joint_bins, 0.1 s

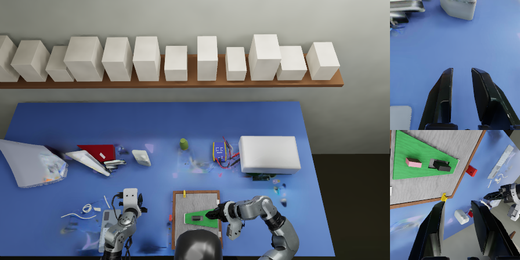R joints -55 -51 20 -15 -16 -67 70, 207 -30 149, 2 66 -75, -41 69 59, 29. L joints -5 52 28 -32 -84 67 33, 276 261 82, 76 3 -65, 4 -100 0, 20. Camera 49 15 1095, 46 2 -89, 4 -100 -1

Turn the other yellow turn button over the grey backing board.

114 139 143 129 125 119 131 78 128 128 128 128 129 128 127 62
